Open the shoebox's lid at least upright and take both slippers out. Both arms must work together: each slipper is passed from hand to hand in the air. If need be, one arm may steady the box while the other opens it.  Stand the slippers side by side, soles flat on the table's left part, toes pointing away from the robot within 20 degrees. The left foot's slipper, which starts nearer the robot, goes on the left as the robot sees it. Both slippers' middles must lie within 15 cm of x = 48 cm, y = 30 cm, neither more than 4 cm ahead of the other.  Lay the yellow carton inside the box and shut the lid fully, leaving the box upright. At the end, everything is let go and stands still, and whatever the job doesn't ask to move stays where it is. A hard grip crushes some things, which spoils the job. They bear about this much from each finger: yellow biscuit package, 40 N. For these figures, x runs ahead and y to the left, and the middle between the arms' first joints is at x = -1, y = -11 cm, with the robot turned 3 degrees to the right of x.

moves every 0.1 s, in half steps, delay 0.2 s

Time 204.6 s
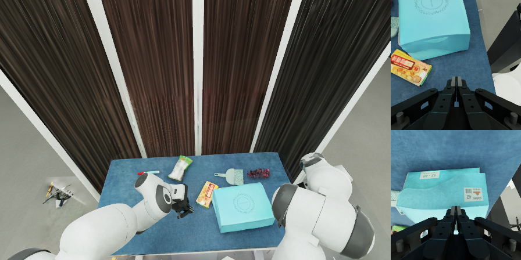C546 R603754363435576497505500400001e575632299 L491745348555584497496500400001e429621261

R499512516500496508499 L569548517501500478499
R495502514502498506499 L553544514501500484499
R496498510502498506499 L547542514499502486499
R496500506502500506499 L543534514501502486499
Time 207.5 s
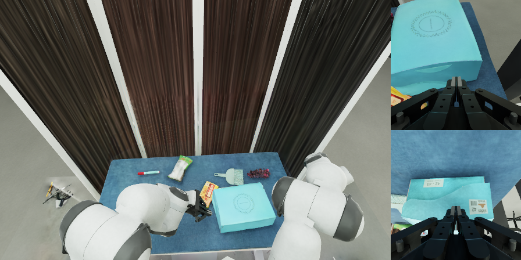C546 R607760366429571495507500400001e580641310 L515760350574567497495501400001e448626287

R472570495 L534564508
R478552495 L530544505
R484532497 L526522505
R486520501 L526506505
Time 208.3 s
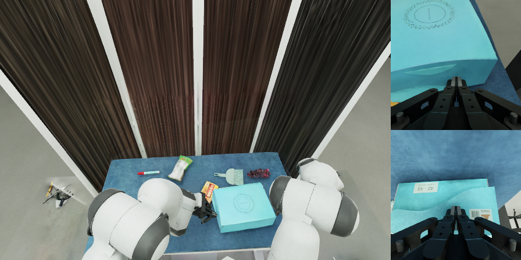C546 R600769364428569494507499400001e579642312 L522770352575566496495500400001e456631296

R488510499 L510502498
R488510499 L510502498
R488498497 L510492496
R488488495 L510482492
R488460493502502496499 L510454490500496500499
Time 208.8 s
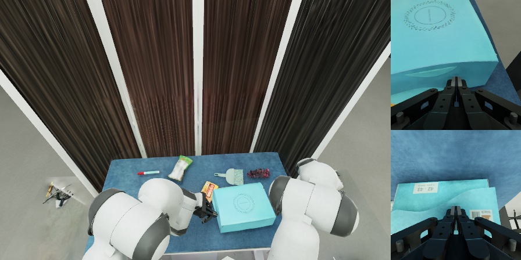C546 R600770364429570495506499400001e579642312 L522770352575566496495500400001e456631296

R486434491 L508426490
R484402499500504496499 L504394496498492500499
R480382503496504496499 L500370502498492500499
R471372517496504498499 L493358514500492500499
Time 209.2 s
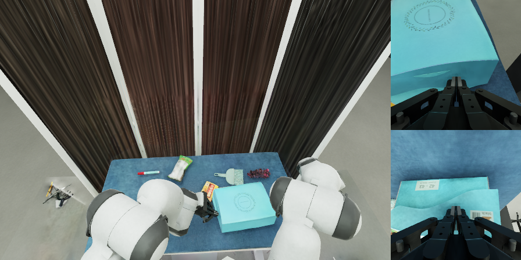C546 R601766365430572498505501400001e578639309 L523767353574567498497500400001e455629293

R467374527494504498499 L489356524500492500499
R462388540494502500499 L486366539500494498499
R462400550492500500499 L484376551498494498499
R461422560490498500499 L483396563498494498499
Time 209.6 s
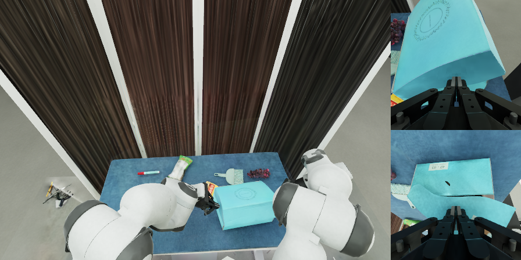C546 R601749371433574503500504400001e575633300 L524751358574568501501501400001e448625285

R463438566488498499499 L485412571496494498499
R466458555488498501499 L487432559496496496499
R467472561488498501499 L489446566494498496499
R467482571488500501499 L489456572494498498499
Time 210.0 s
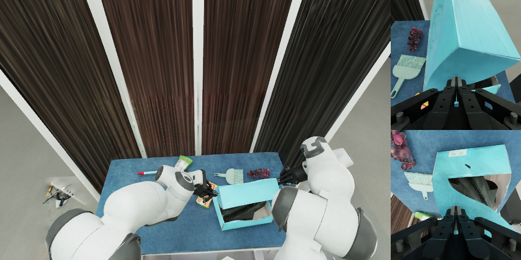C546 R599736381434575505497505400001e574631297 L521738368573568505505502400001e443623280

R469492567490500502499 L491466566
R468502579490500504499 L491476578494498498499
R468510587490500504499 L490484586
R468514579490500504499 L491490578494498498499
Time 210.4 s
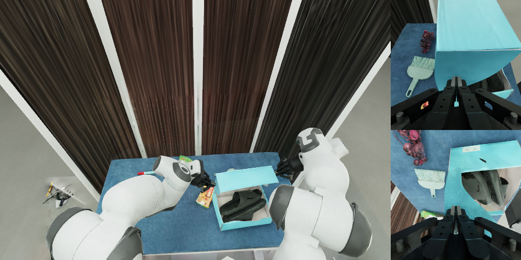C546 R597732390436576506496504400001e573632300 L519733378574567507508502400001e443624283

R468526583490500504499 L490502582
R466536587490500504499 L488514586496498500499
R469540575490500504499 L489516574
R467554577490500504499 L489530576494498502499
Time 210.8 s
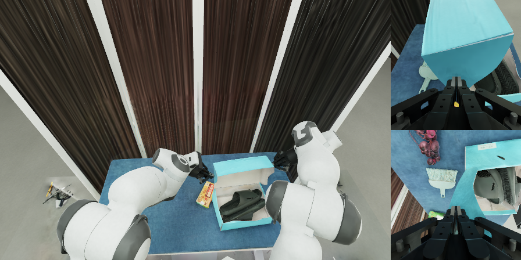C546 R595731402437577507494504400001e573636306 L518732389574566509511502401001e446626289

R467564577490500502499 L487540577
R467564567492500502499 L489540566494498502499
R469578565492500502499 L489554564
R469588561492500502499 L491564562496498500499
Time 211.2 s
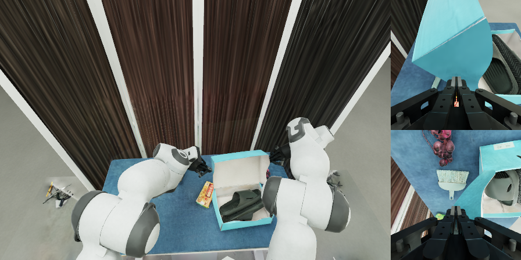C546 R594735411437577508492504400001e573641313 L516735399574566511513502401001e449629296

R472582551492500502499 L494560550
R476592543492502502499 L496572542498498498499
R478598537492502502499 L500578536
R481588529494502502499 L503570528498500496499
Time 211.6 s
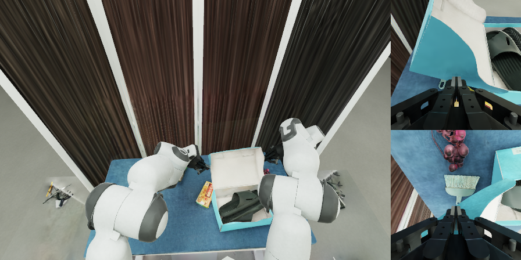C546 R592743420438578508491503400001e574648320 L514743408573568512516501401001e452634305

R483582521494502502499 L505566520500500498499
R485572515 L507558512500500496499
R487562511498502504499 L508548508
R485552511 L508538506502498498499
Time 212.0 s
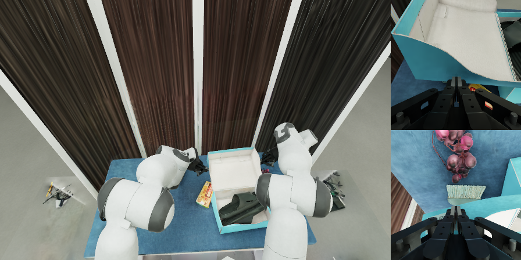C546 R591757423440579507490501401001e574655325 L513756412572568513518499402001e456641313

R486544509500502504499 L508530502
R486536505 L506522498
R486532503 L506518496
R486528503 L506514496
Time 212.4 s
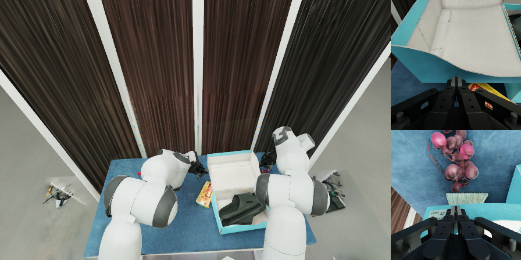C546 R591764423440580507488500401001e574658328 L513763413572568514519499402001e457644317

R486528501 L506514496
R486528501 L506514494
R486526501 L506514494
R486522501 L506508496
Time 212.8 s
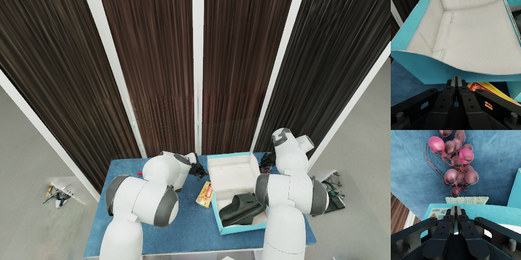C546 R591766423440580507487499401001e574659328 L513766412572568514520499402001e458645318

R486516503 L504502498
R486512505 L504498500
R484510505 L504496500
R484510505 L504496500
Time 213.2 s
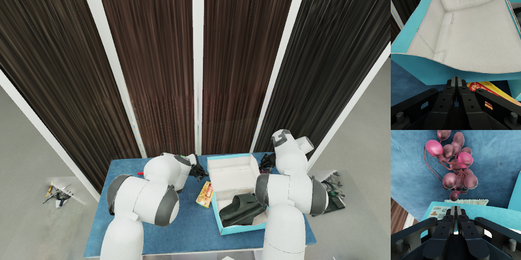C546 R591769422440580507487499401001e575659329 L514768412572568514520499402001e458646318

R486510505 L504496500
R486508505 L504496500
R486508505 L504494500
R486506503 L504492500
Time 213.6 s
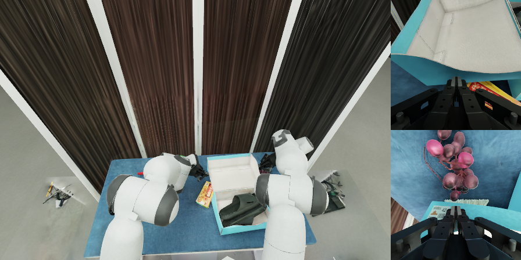C546 R591769423440579507487500401001e575659329 L514768412572568514519500402001e458646318

R488506503 L504492500
R488506503 L504492500
R488506503 L504492500
R488506503 L504492500
R488506503 L504492500
R488506503 L504492500
R488506503 L504492500
R488506503 L504492500
R488506503 L504492500
R505504512 L484490503
R523504523 L462490506
R536478504500494496499 L448454508
R547454480500488492499 L434418505
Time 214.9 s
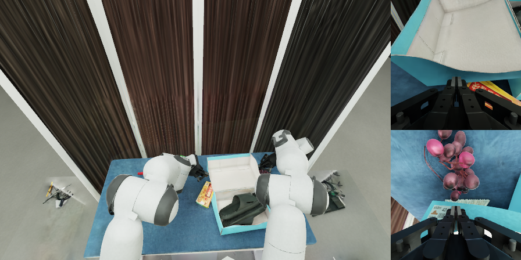C546 R591769423439579508487500401001e576660329 L513768412572567514519500402001e457646318

R551426444503480486499 L428380497496500498499
R552404410501476480499 L423356485492498498499
R543394380503472476499 L413358466480492491499
R528394357503472476499 L404372450471486485499
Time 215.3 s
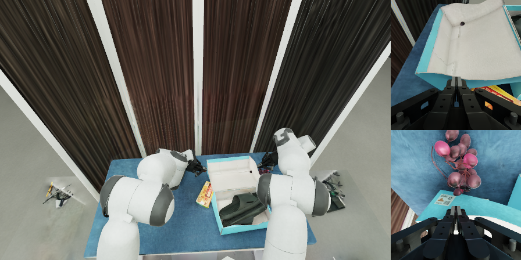C546 R593766424439579508491503400001e576659328 L511761415574566516519502402001e455644317

R515422381501478480499 L418422446472488489499
R503448384503480482499 L422460444472488489499
R499470388503482480499 L430486445468486489499
R501482384505480478499 L434496447467486486499
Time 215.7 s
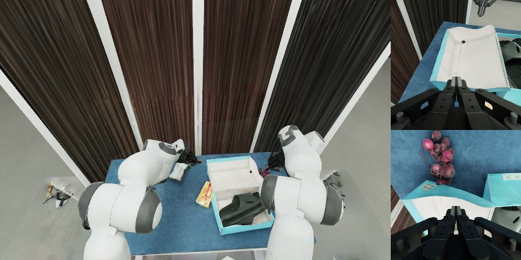C546 R597752411445584503504506400001e574646318 L503739416578561516523495403001e447635308

R497488378505480478537 L432494451465484484499
R494488376507480478537 L430488455467482480499
R491490377507480478534 L430482457467482480499
R489490377509480478525 L432480459467480479499
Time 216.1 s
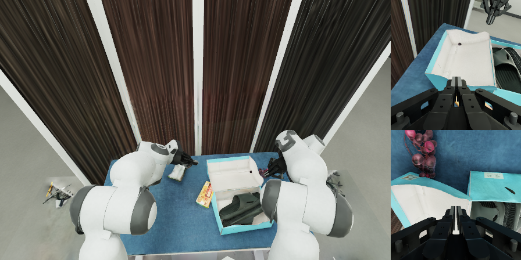C546 R594749397451587500515509402008e570636307 L497737411582556513528481406001e444633306

R487492377509480478516 L434478457467480479499
R487492379511480480507 L436480457467480479499
R487490381511480480500 L438480457467480477499
R487490381511480480500 L438480457467480477499
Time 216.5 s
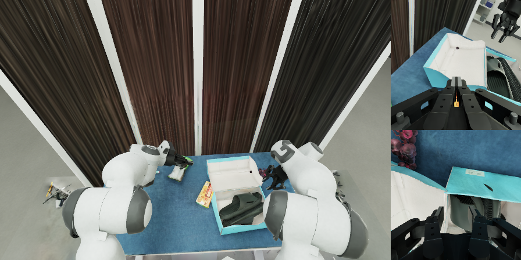C546 R590749382458591499526511404038e568629294 L490734409586549513533466412001e441632305

R487490385511480482500 L438480457467480477499
R486506399523484489500 L432476455463478474499
R488524411532486493500 L428472453459476470499
R497546438540490502500 L422470448455474468499
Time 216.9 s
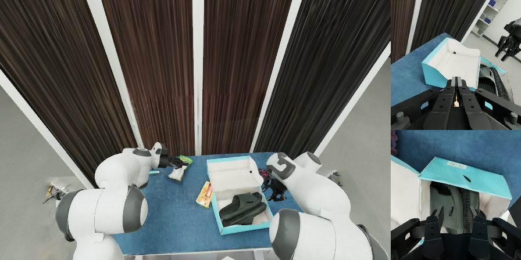C546 R587750369463593498535512407038e567624281 L485732407590542514535454418001e438631304

R500558460544496510500 L420470448455472468499
R507542478534500510500 L420470446455472466536
R513524489520500503500 L424468447455472466536
R514508499508500498500 L426468447454472464533
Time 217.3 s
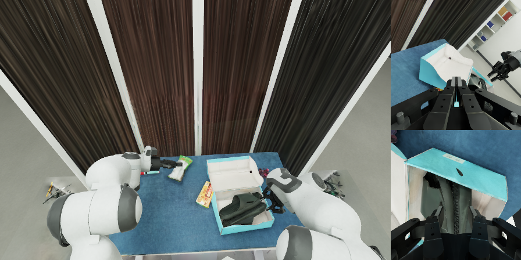C546 R583756359461591514539530413038e568622271 L476728404593531518535434433003e434630302

R512500507 L426468447454472464525
R510498506 L426466447454474464517
R512498507 L428466445456474464509
R512498505 L428466445456474464500
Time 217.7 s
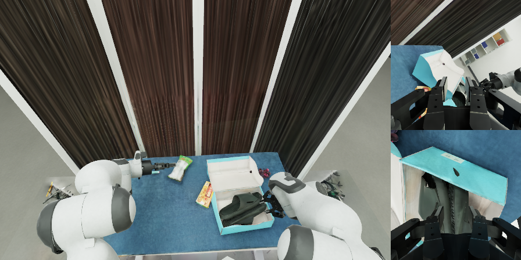C546 R583758358460590519539535415038e568622271 L467724400595520525530418451033e431629300

R510498502 L428466445456472464500
R506498502 L430466445456472462500
L430464445456472462500
L432464445456474462500
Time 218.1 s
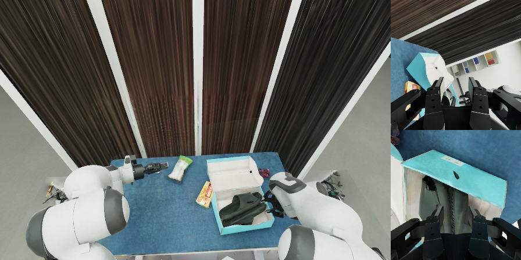C546 R585759358461590520539536415038e568622270 L458720397593511534521407471038e428628296

L432464445456474460500
L434464445456474460500
L434464445456474460500
L436464443458474460500
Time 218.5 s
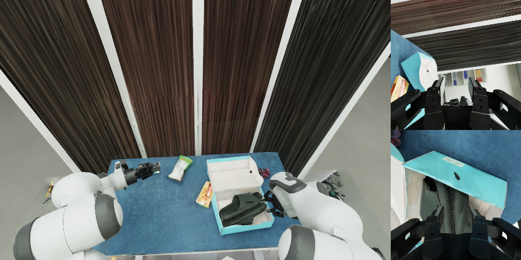C546 R585758359461590520539536415038e568622270 L450717394590505543511401489038e426626292

L436464443458472458500
L436464443458472458500
L436466443458472458500
L438470445456472460500
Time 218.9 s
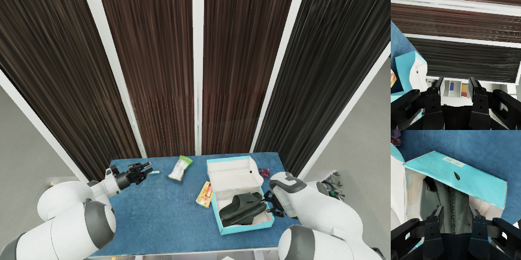C546 R585758359461590520539536415038e568622270 L440712390584499555492401510038e424624283

L438472445456472462500
L440472445456472462500
L440470445458472460500
L460478452469480469500
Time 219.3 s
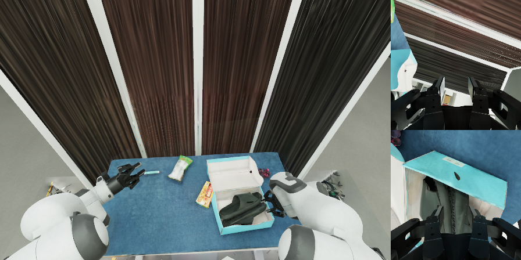C546 R585758359461590520539536415038e568622270 L431708386576497565474407526038e424622274

L464480452471480469500
L468486455471482471500
L468490457471482471500
L476492461479486477500
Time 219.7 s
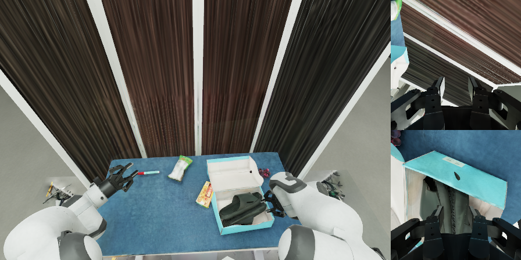C546 R585758359461590520539536415038e568622270 L424704383569498572462414534038e424622264

L480494463481488479500
L484496463483488481500
L484498465483490481500
L484498465483490481500
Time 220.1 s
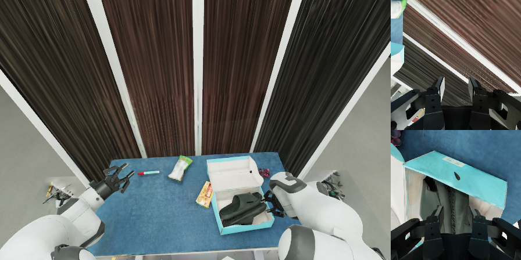C546 R585758359461590520539536415038e568622270 L420702381564500577452422540038e426622257

L484500465483490481500
L484500465483490481500
L490502465485492483500
L495504468489494485500
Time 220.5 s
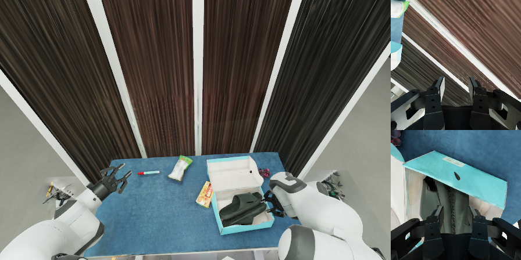C546 R585758359461590520539536415038e568622270 L417701381561501579447426541038e427622253

L501508468491496488500
L503510470492498490500
L503512472492498492500
L503510474492498492500
